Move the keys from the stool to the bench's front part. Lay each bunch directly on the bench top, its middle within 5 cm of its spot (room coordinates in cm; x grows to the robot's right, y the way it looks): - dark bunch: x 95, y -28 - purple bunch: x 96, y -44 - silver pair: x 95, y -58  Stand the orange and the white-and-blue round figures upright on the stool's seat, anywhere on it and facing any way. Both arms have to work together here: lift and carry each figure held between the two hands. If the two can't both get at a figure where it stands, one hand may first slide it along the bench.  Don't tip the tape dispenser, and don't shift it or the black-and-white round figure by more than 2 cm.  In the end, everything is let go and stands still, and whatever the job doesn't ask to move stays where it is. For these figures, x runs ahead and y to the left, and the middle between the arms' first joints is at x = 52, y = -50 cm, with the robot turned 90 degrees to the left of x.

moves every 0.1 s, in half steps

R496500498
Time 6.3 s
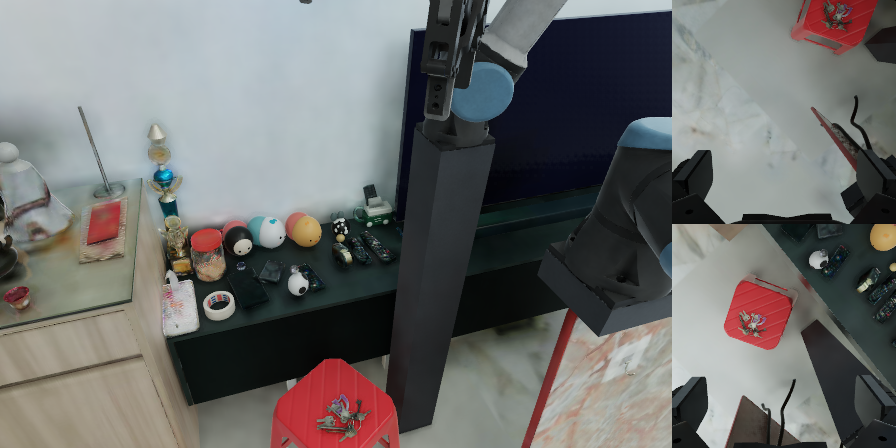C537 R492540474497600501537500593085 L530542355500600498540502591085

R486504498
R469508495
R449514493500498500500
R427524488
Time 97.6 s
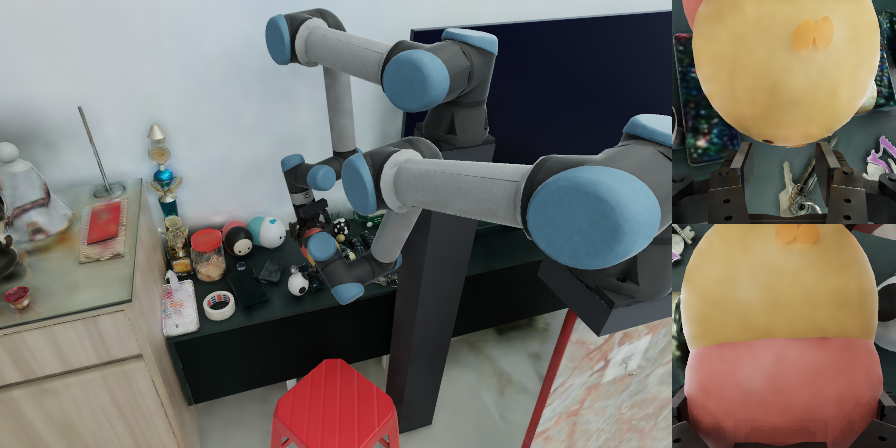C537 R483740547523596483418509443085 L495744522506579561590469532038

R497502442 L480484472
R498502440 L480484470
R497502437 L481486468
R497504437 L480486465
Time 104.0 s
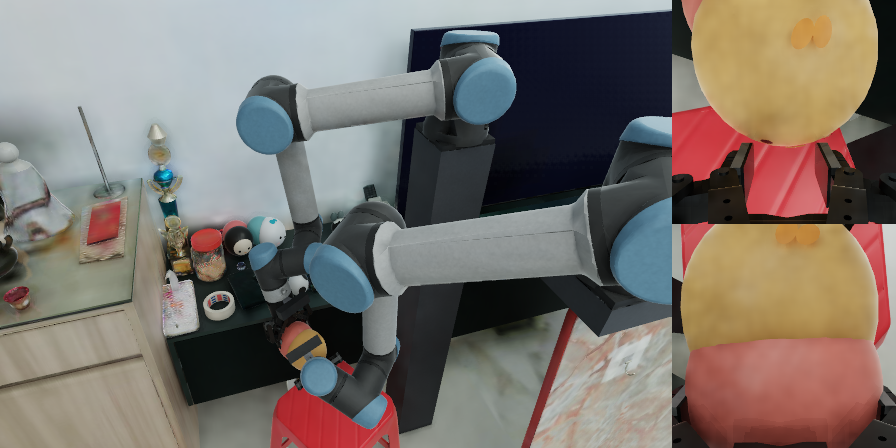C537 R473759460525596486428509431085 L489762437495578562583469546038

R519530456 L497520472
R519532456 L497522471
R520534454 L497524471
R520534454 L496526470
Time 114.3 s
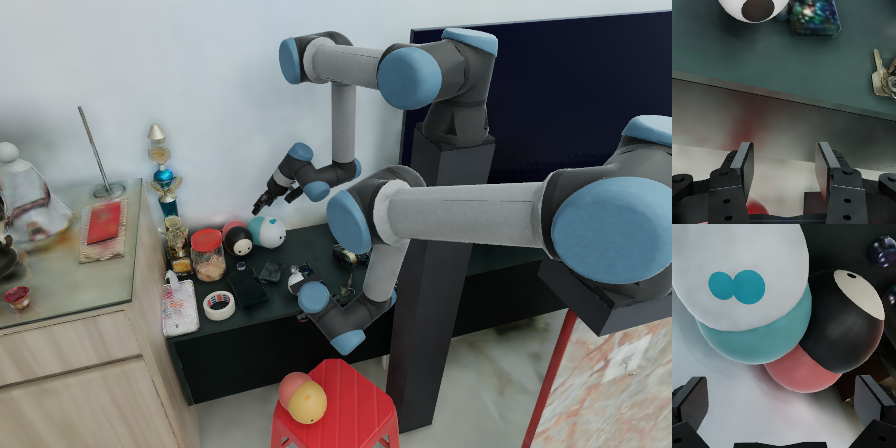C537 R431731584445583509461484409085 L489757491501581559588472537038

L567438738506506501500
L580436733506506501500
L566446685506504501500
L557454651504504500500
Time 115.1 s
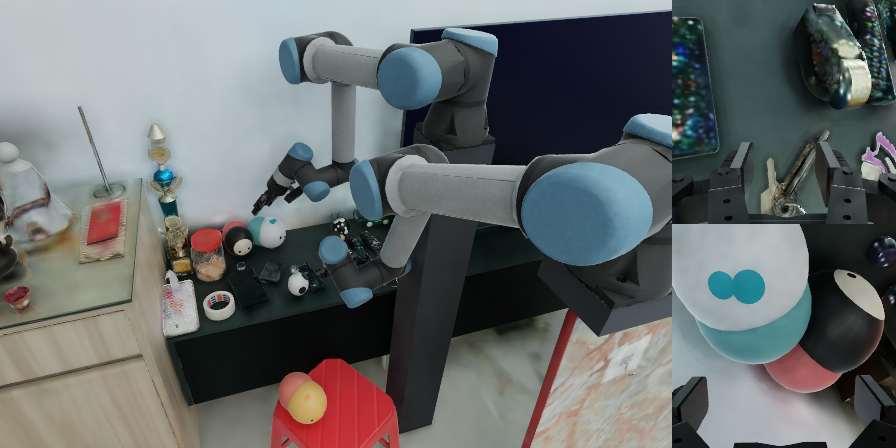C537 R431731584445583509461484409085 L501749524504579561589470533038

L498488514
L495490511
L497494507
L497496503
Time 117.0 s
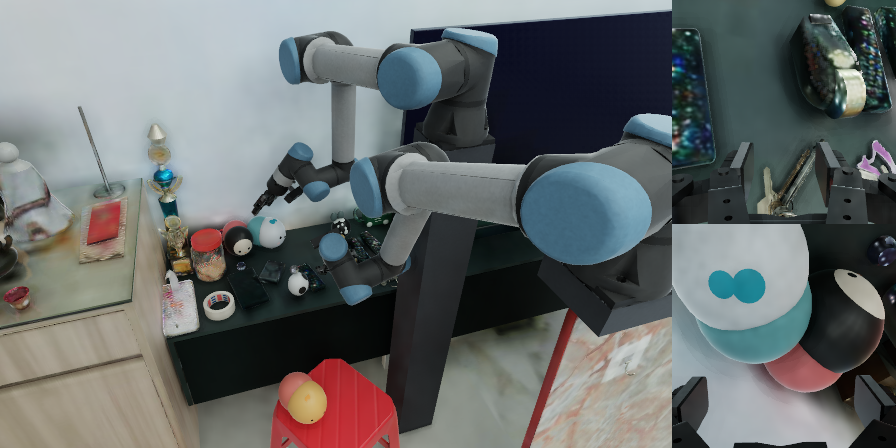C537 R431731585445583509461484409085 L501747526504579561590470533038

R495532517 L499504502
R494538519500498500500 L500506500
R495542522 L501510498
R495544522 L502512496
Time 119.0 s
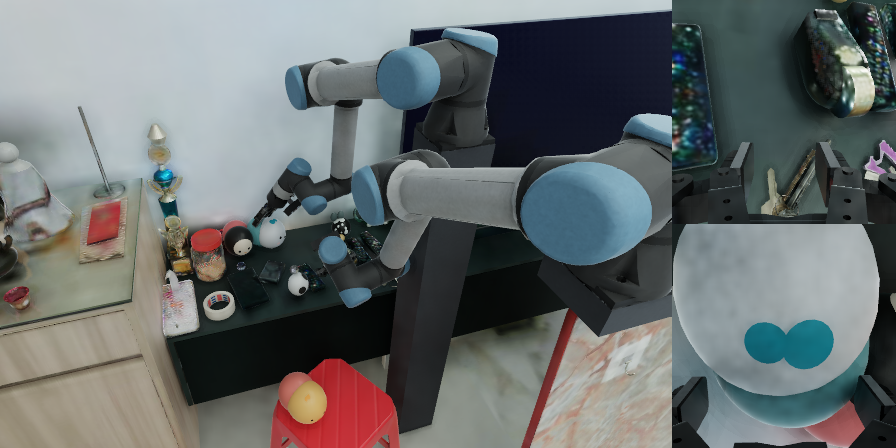C537 R429748591444583508463484409085 L501750527503579561590470533038

R503514499 L503514497
R503514497 L503514497
R503514497 L503514497
R503512497 L501514498
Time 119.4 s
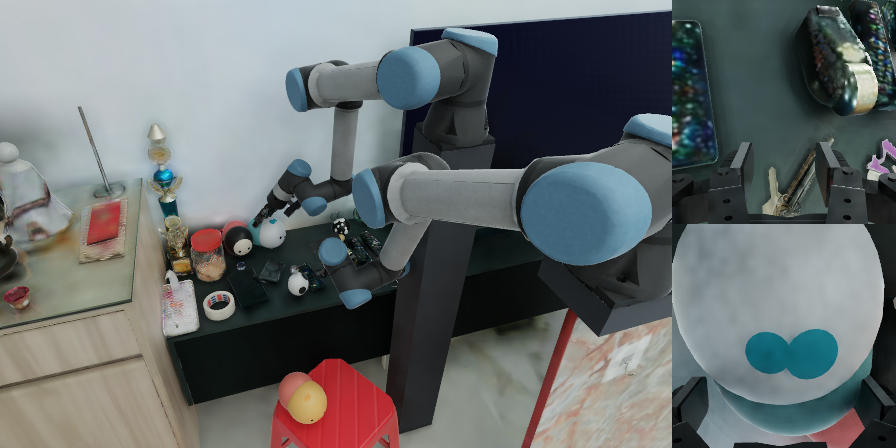C537 R429749591444583508463484409085 L501751526503579561590470533038

R503512497 L501514498
R503510499 L501512498
R503510499 L503512497
R503508499 L503512497
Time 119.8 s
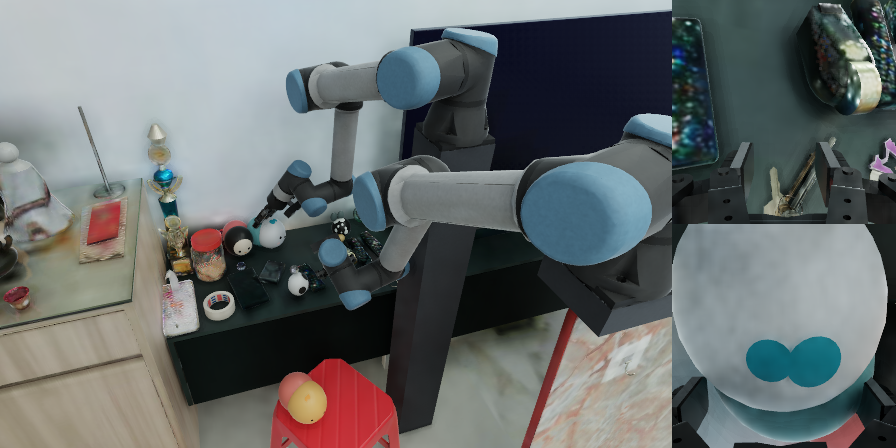C537 R429750591444583508463484409085 L501752527503579561590470533038

R503508497 L503512497
R503506497 L503512497
R503506497 L503512497
R503504497 L503512497
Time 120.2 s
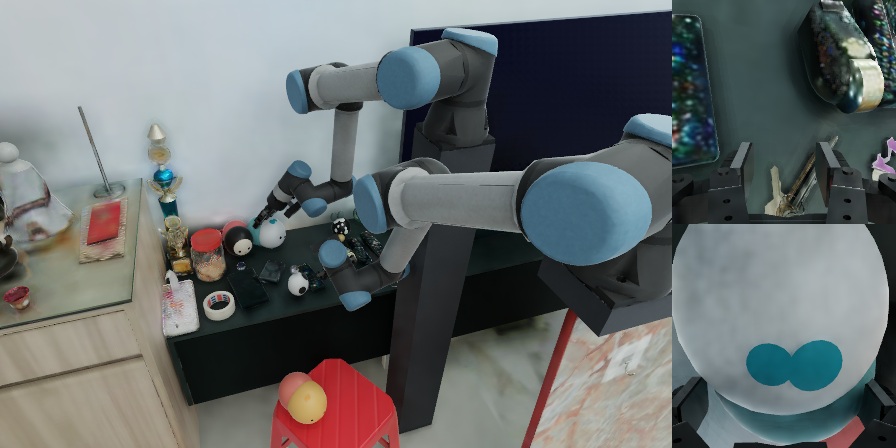C537 R429750591444583508463484409085 L501753526503579561590470533038

R503504499 L503512497
R503504499 L503512499
R503502499 L503510499
L501508498
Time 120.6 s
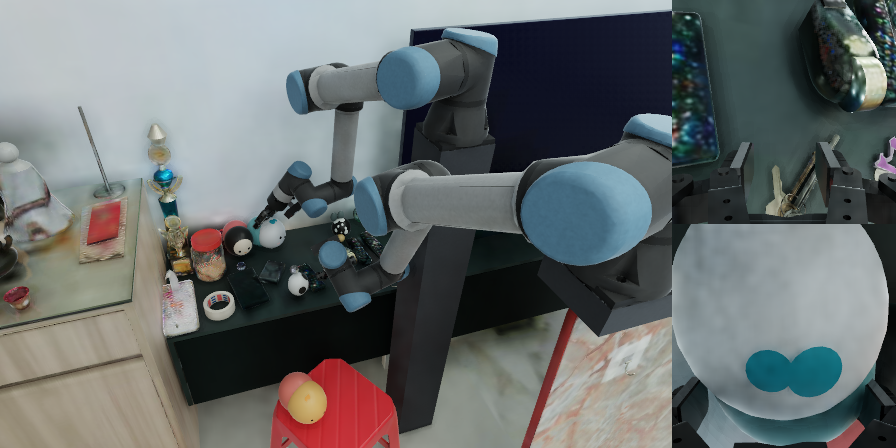C537 R429751590445583508463484409085 L501754526503579561590470533038

L503506497
L503504497
L503504497
hold
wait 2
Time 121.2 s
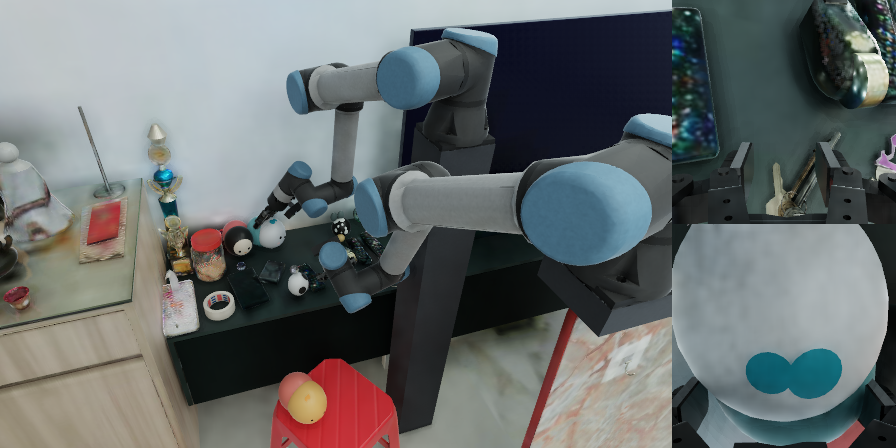C537 R429751590445583508463484409085 L501755526503579561590470533038

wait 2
R511500496499492493500
R523500492500486485500
R526500491501484483500
R533498488501482478500
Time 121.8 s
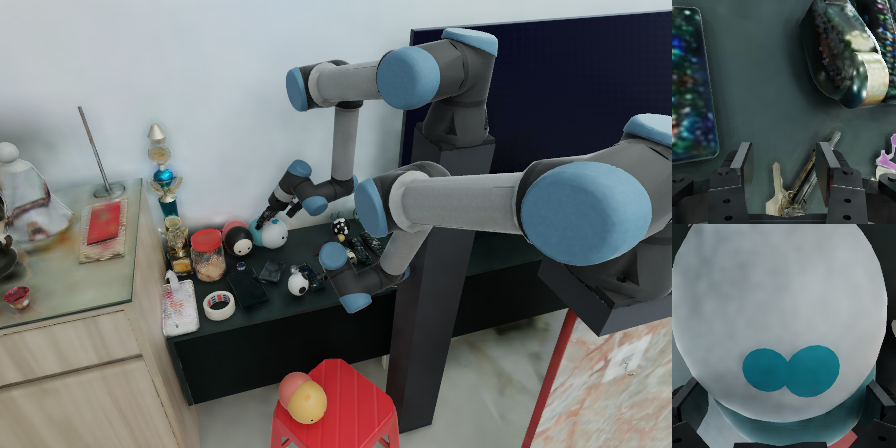C537 R431751589448585505466485407085 L501755526504579561590470533038

R536498487501480477500
R533496490501482478500
R535496489499484478500
R538496488499486478500
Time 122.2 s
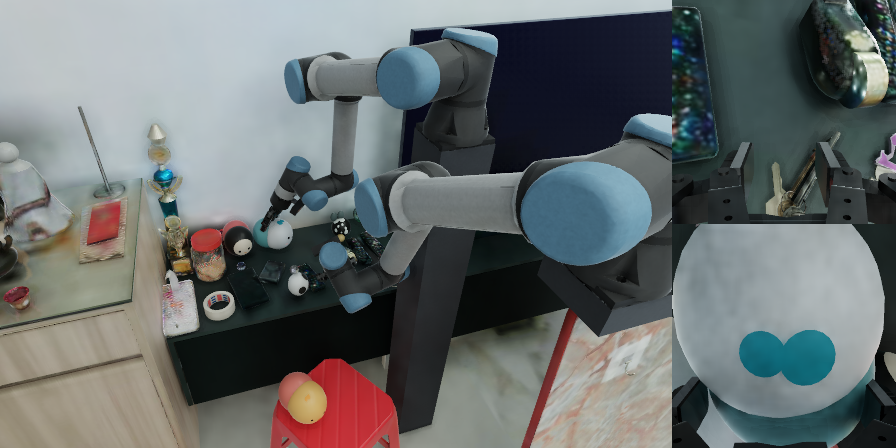C537 R436751587456590502472488405085 L501755526504579561590470533038

R533496490500488480500
R515502496499492478500
R496510498496494474500
R484520502495494472500
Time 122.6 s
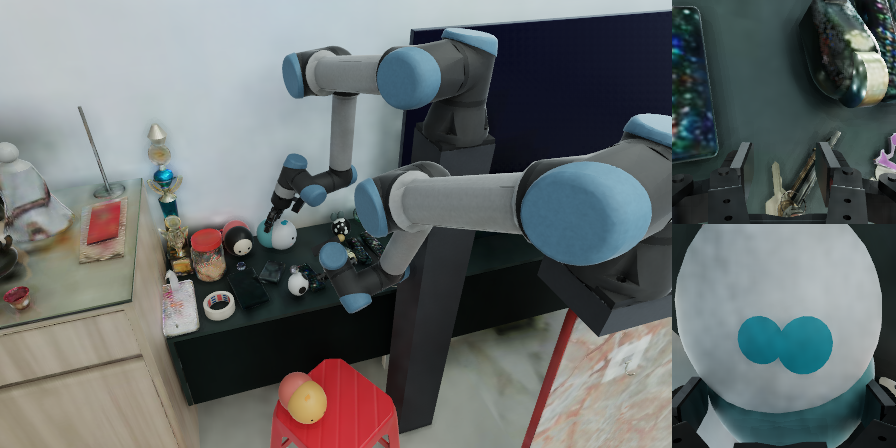C537 R439752586465594499474490404085 L501755526504579561590470533038

R480530502495496472500
R481528503495496476500
R497522501496498479500
R513514495495500481500
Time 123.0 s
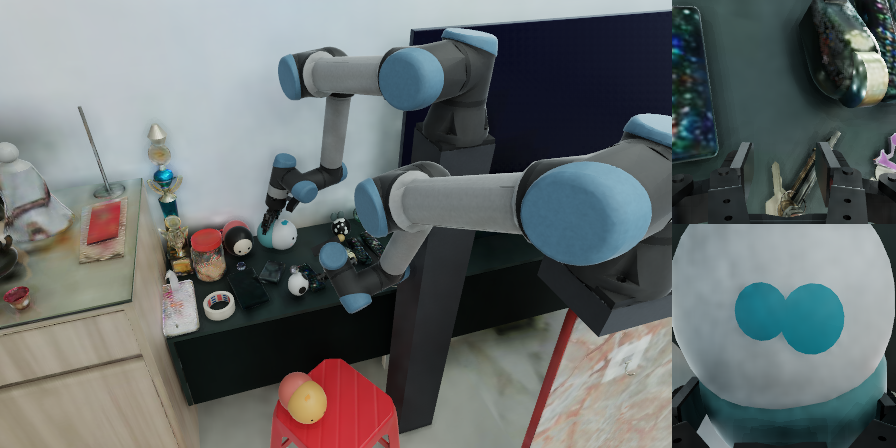C537 R437755587475597497475490404085 L501755526504579561590470533038

R528510490495500481500
R526506490496500485500
R530500491496504485500
R534498493495506482500
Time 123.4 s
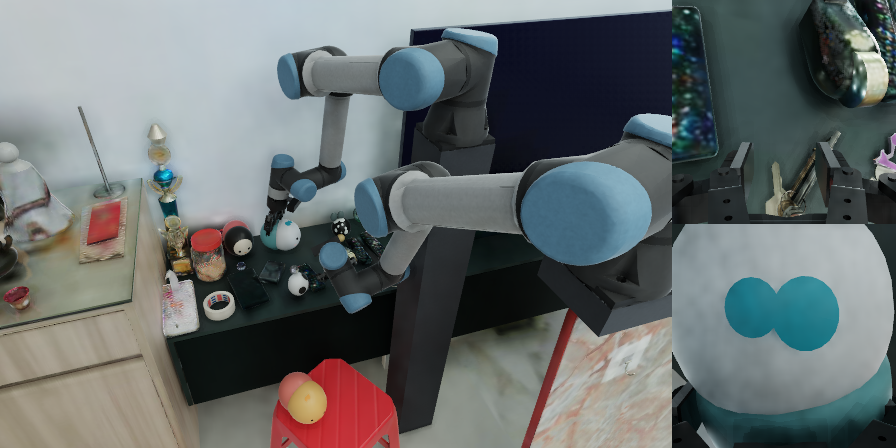C537 R441757585482598495474490404085 L501755526504579561590470533038

R538498493495510481500
R530496496496508483500
R533496495496512485500
R533496495495514487500
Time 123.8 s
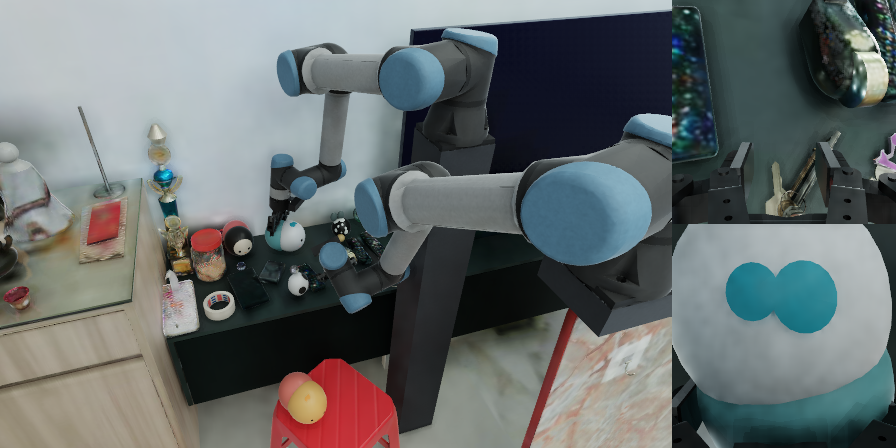C537 R446757584489599493469490405085 L501755526504579561590470533038

R537496494495518487500
R529496497496514489500
R532496496497518492500
R534496497499520493500
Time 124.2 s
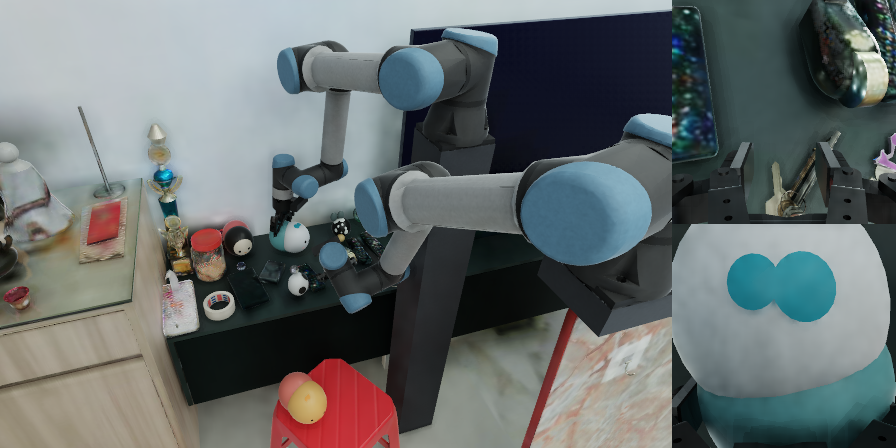C537 R450757583493599492463490408085 L501755526504579561590470533038

R538496497498524495500
R529494497500520496500
R529494497501520498500
R529494497500520500500
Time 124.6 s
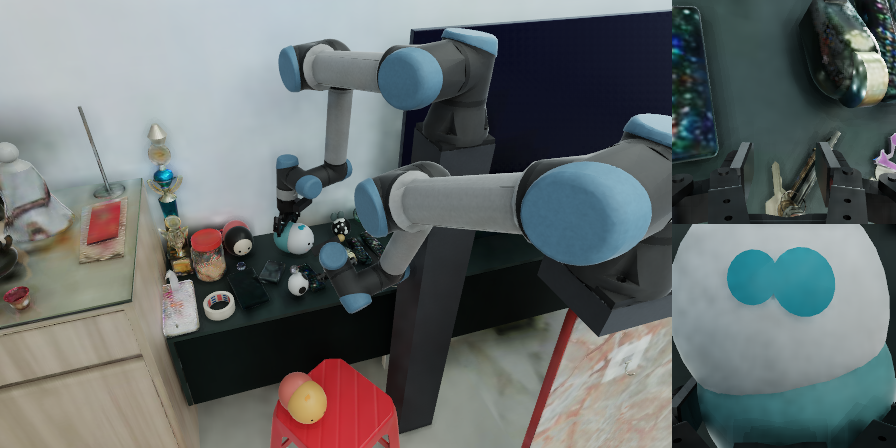C537 R455757582495600492454490412085 L501755526504579561590470533038

R530494496502522501500
R529494497502522501500
R526494496502520501500
R524494495500518500500
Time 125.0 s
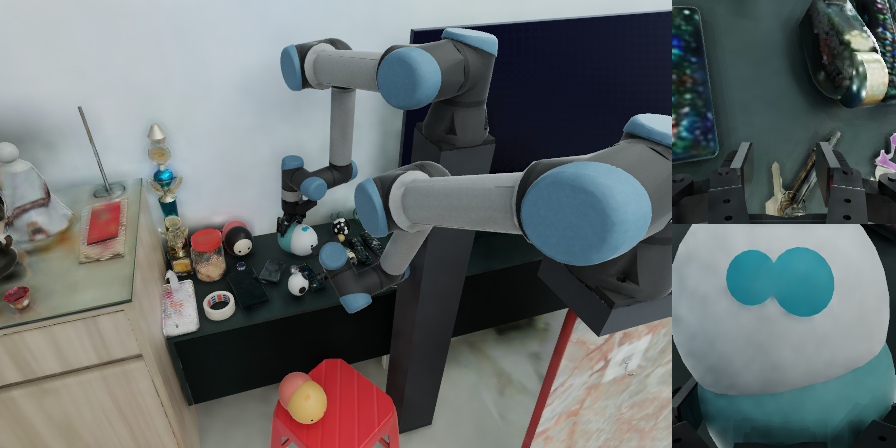C537 R459757581494600492447490416085 L501755526504579561590470533038

R521494496500516500500
R519494495500516500500
R517494496502514501500
R516494498502514501500
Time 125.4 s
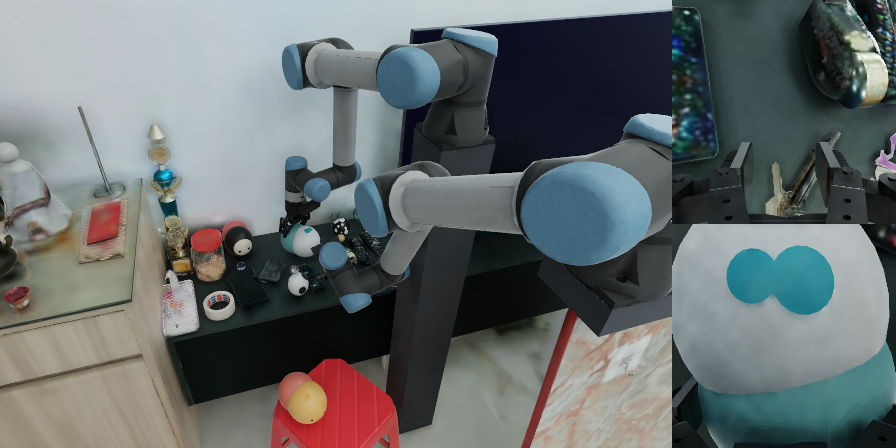C537 R462757579494600493442490419085 L501755526504579561590470533038

R512494498502512501500
R511494500502510501500
R509496500500508500500
R509496500500508500500
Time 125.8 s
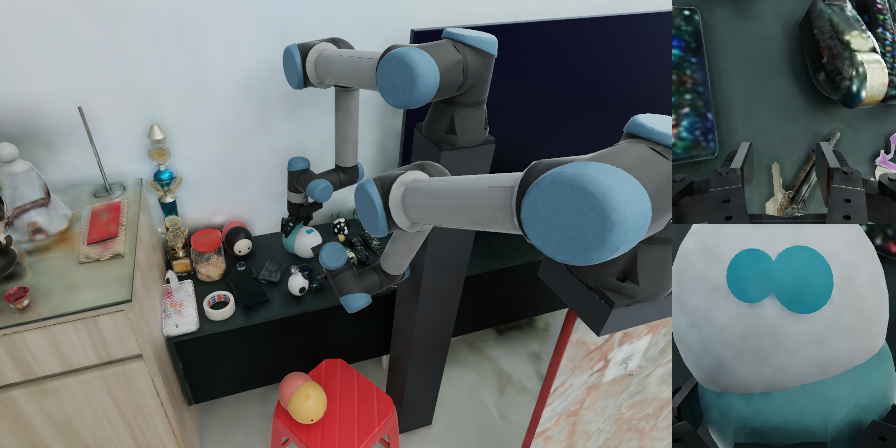C537 R464757579493600493438491422085 L501755526504579561590470533038

R506496501500508500500
R506496501500506500500
R504496500502506501500
R504496500
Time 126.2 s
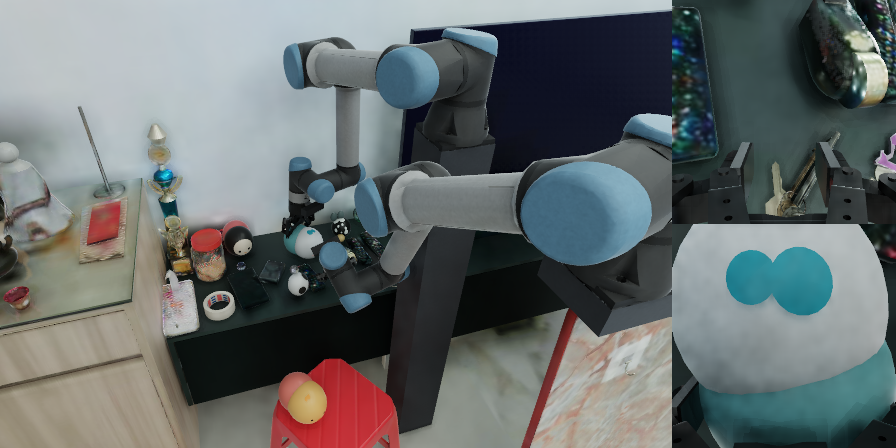C537 R465757578493600493436491423085 L501755526504579561590470533038

R504496500502506501500
R504496500
R504496500
R504496500500504500500
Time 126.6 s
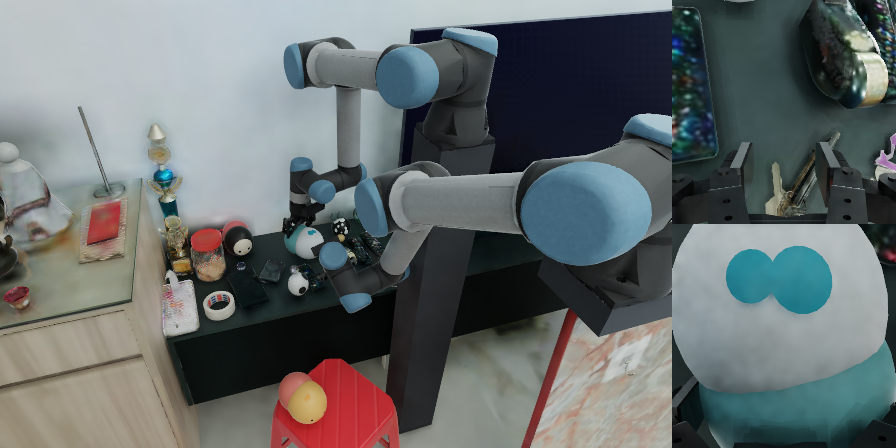C537 R466757578493600494435491425085 L501755526504579561590470533038

R504496500500504500500
R504498500500506500500
R504496500
R504496502
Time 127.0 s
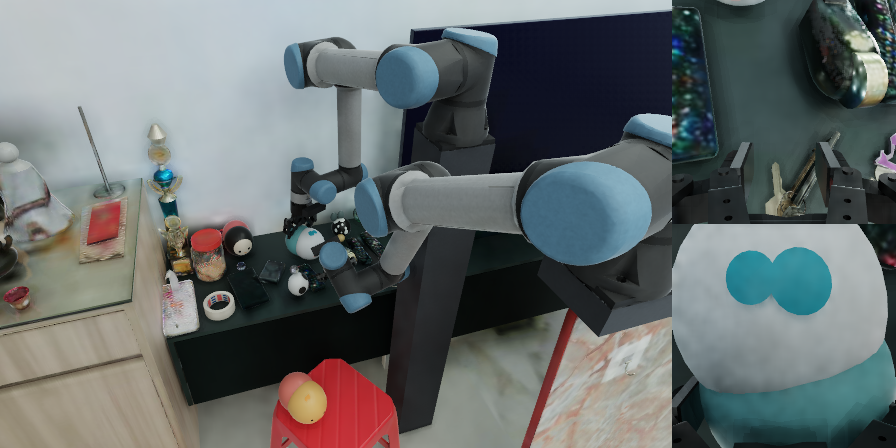C537 R467757577493600494434491426085 L501755526504579561590470533038

R504496502499504502500
hold
hold
R498498504
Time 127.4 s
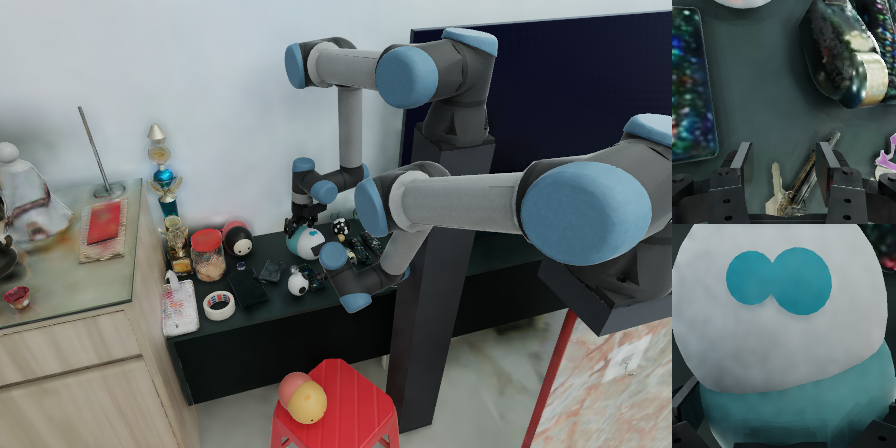C537 R467757577493600493433490427085 L501755526504579561590470533038

R497498503
R497498503
R497498503
R497498503
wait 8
R510500491501506498500
R521500483499510497500
R528500475499514497500
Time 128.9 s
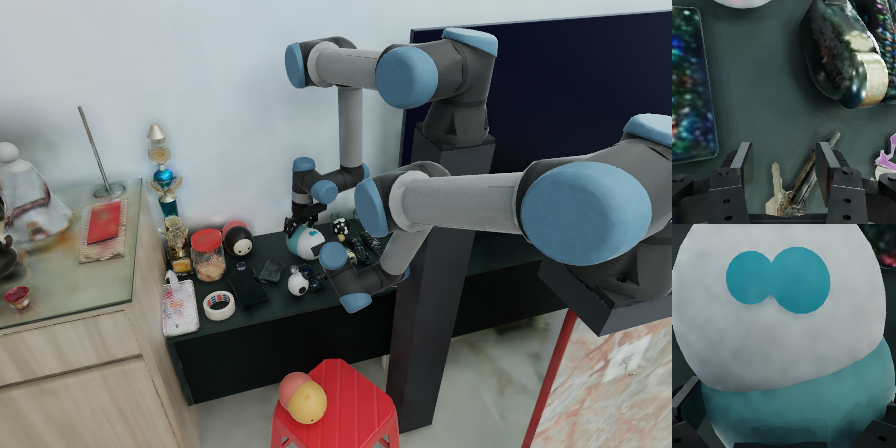C537 R468757577493600494431490428085 L501755526504579561590470533038

R535500469496516494500
R537502466492516492500
R537502464491514492500
R537502464488512488500
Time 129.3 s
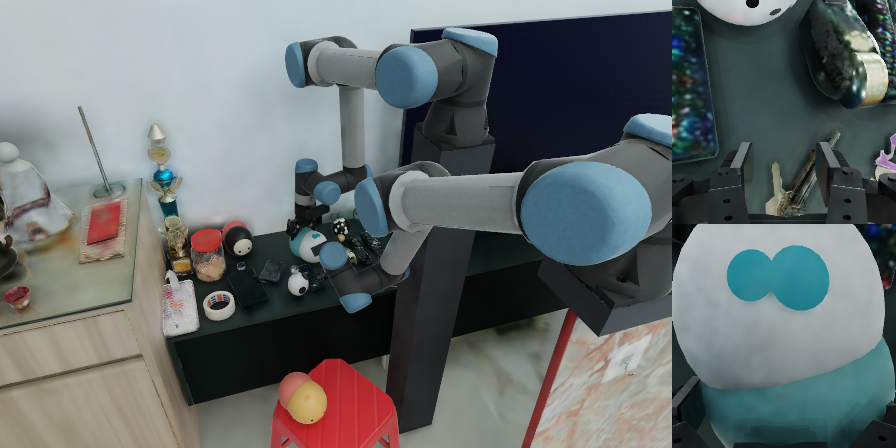C537 R471757573495600492427490433085 L501755526504579561590470533038

R536502461486510487500
R535502459484510487500
R535502459482508486500
R533502460482506486500
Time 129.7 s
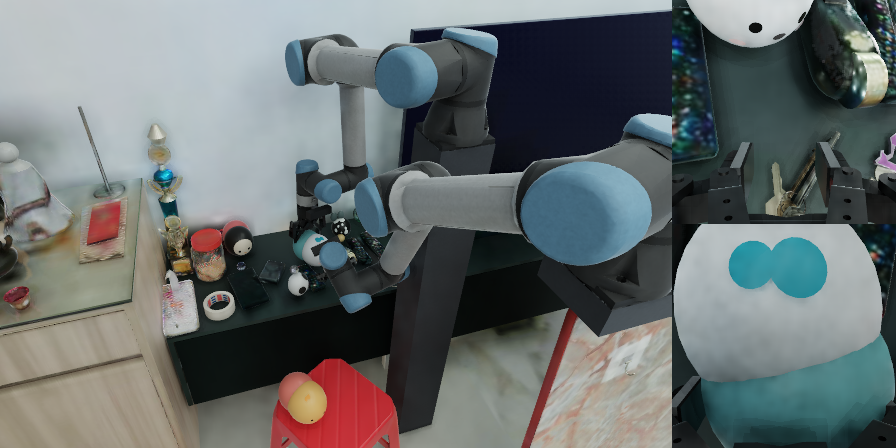C537 R475757569499599486424490436085 L501755526504579561590470533038

R530502461484506487500
R528502466485504489500
R525502467484504491500
R523502471486502492500
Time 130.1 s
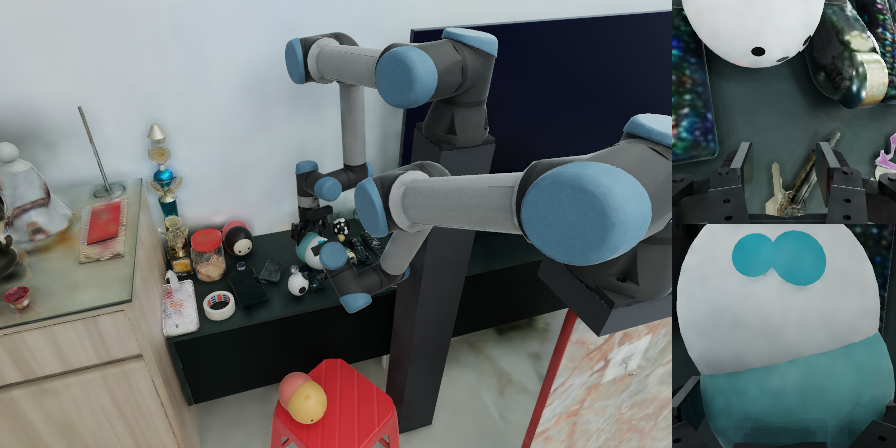C537 R478757565504598480422490438085 L501755526504579561590470533038

R521502472487502494500
R519502476487502494500
R518502477489502495500
R518502479489502495500
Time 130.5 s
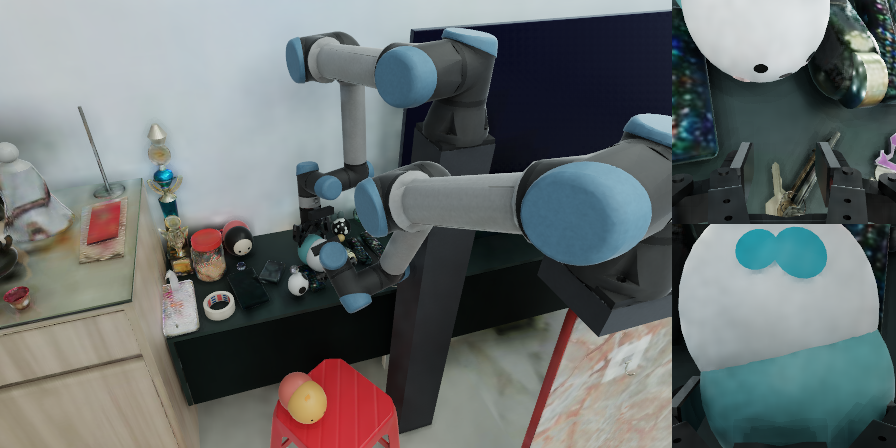C537 R480757562506597475421489439085 L501755526504579561590470533038

R514502482491502496500
R514502482492500499500
R513500484492500499500
R513500486494500499500
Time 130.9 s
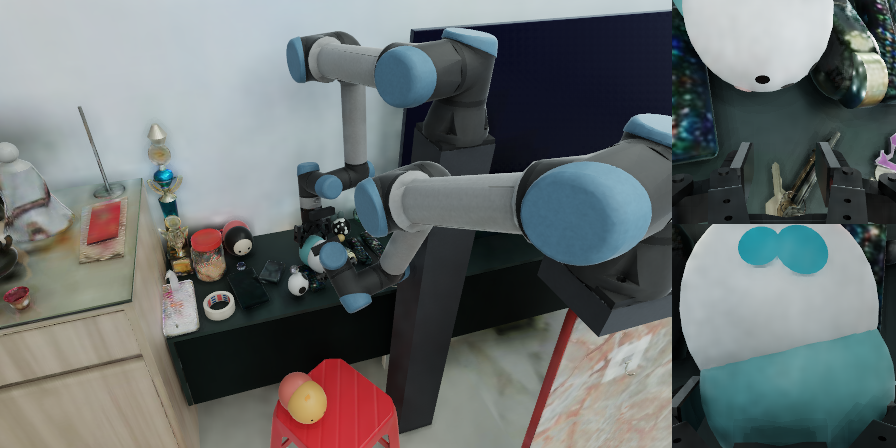C537 R481757560506596472421488440085 L501755526504579561590470533038

R513500486494500499500
R513500486494500499500
R510502487494500499500
R510502487494500499500
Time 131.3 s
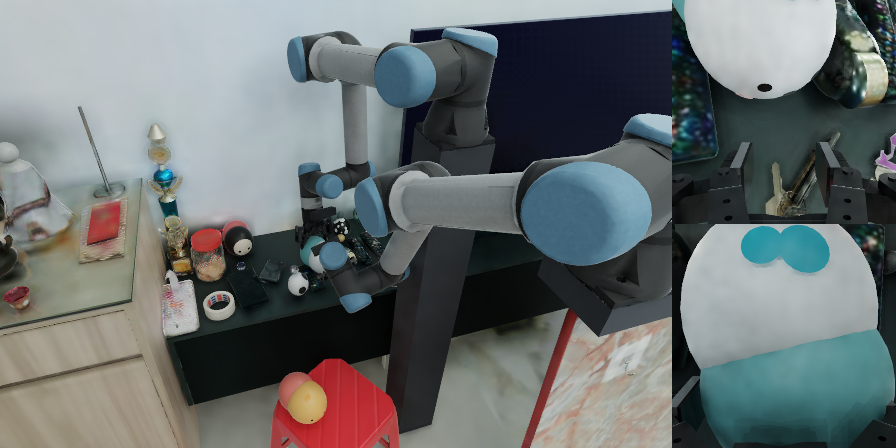C537 R482757559507595470421486440085 L501755526504579561590470533038

R509502489494500499500
R509502489494500499500
R509502489
R509502489494502498500
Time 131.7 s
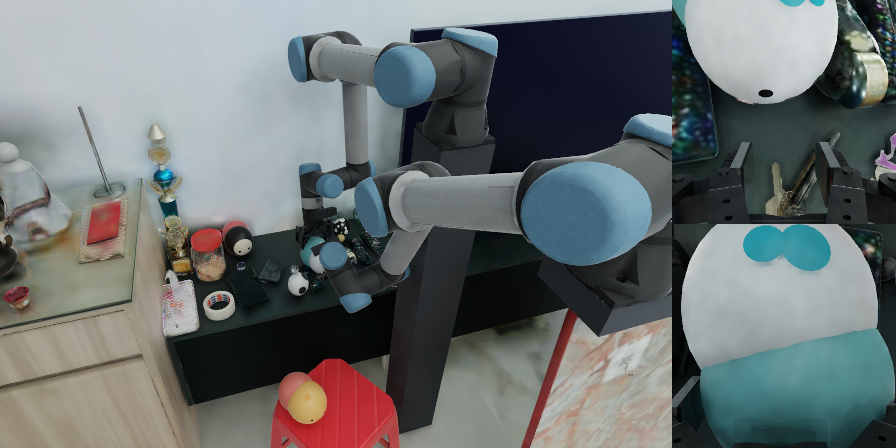C537 R483757558507594468421485440085 L501755526504579561590470533038

R509502489
R511502490494502498500
R511502490
R511502490494500499500
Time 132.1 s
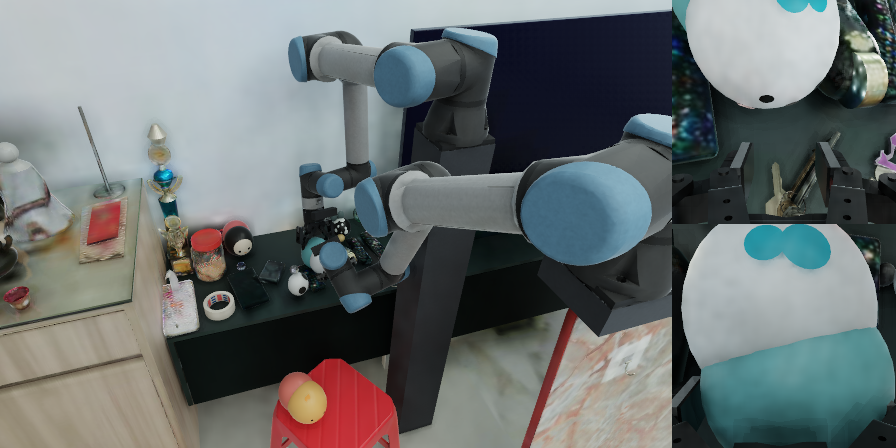C537 R483757558507594466421485441085 L501755526504579561590470533038

R508502491
R508502491
R506502492
R505502493
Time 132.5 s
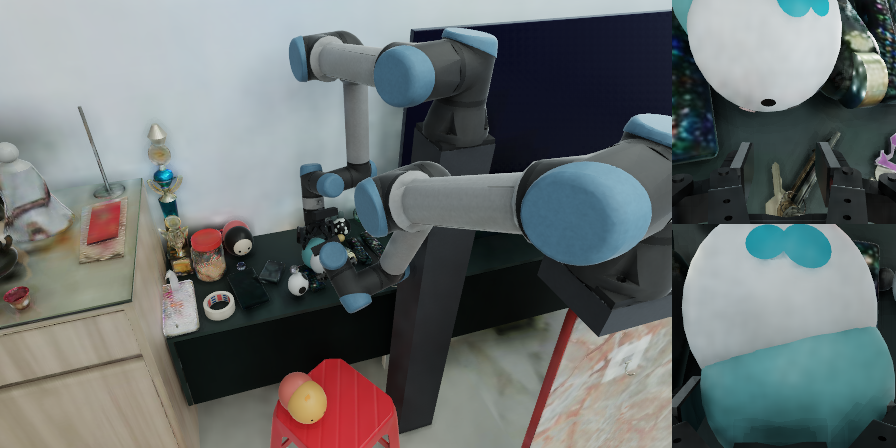C537 R484757557507593465421484441085 L501755526504579561590470533038

R505502493
R504502495
R504502495
R504502495
R504502495
R504502495
R503502497
R502502496
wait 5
L495510507
L491520511
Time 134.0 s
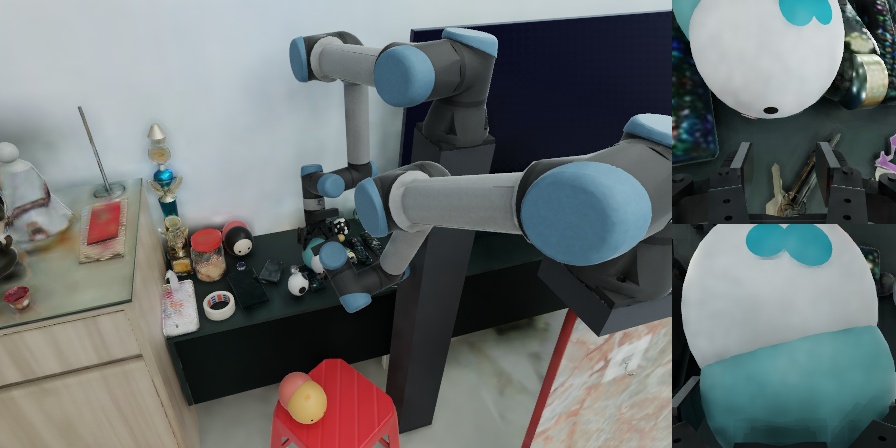C537 R485758556507593464421483441085 L501755527503579561590470533038

L487530514
L489532510
L492528509
L493524506
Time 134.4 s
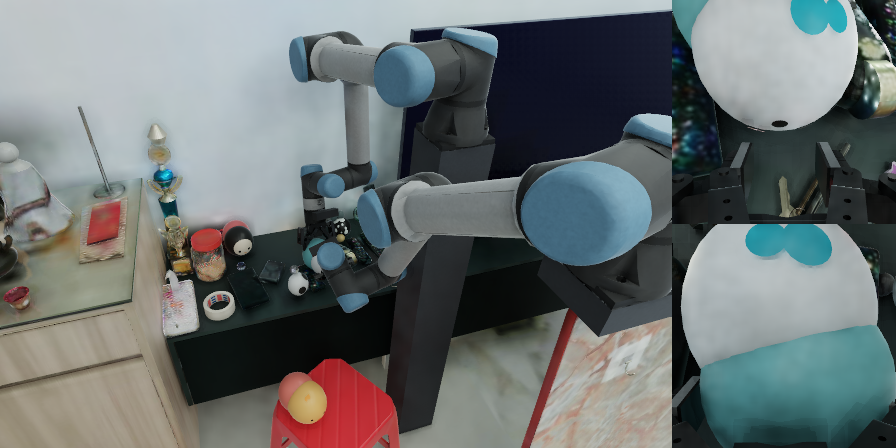C537 R484758556507593464421483441085 L499757529503579561590470533038

L496522505
L496520505
L498520504
L498518504
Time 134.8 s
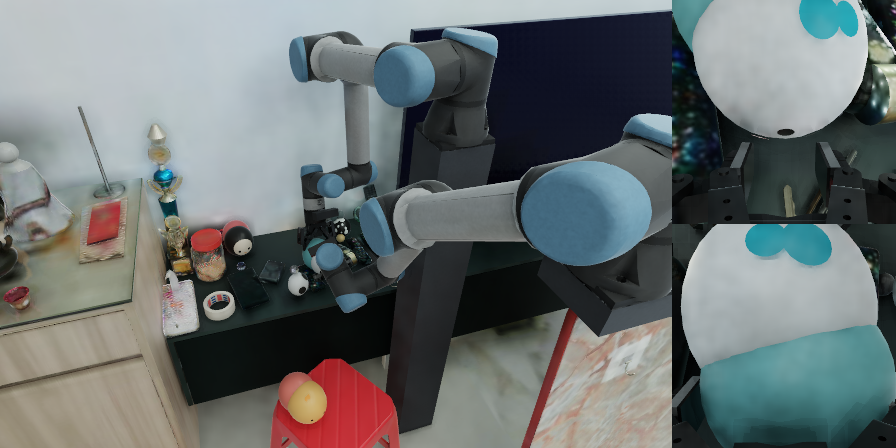C537 R484758556507593464421483441085 L498759530503579561590471533038

L498516506
L497516507
L497512507
L499512508
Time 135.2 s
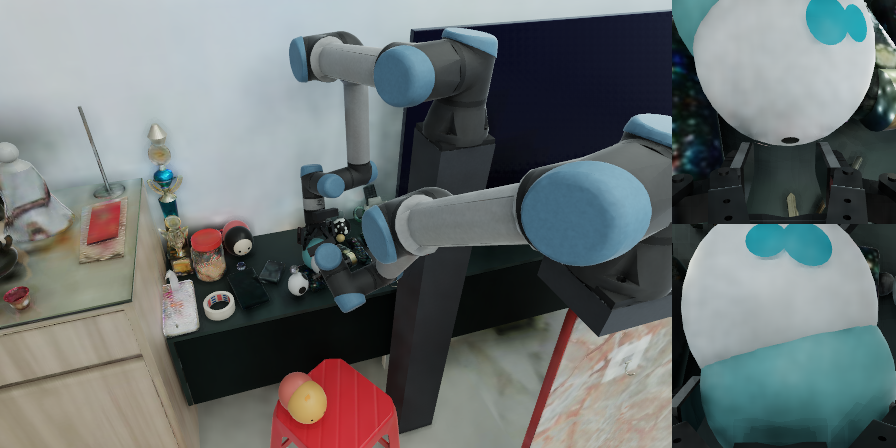C537 R484758556507593464421483441085 L497760532503579561590470533038

R502500501 L499508506
R503500497 L499504506
R505500493 L499500506
R506500492 L498498506
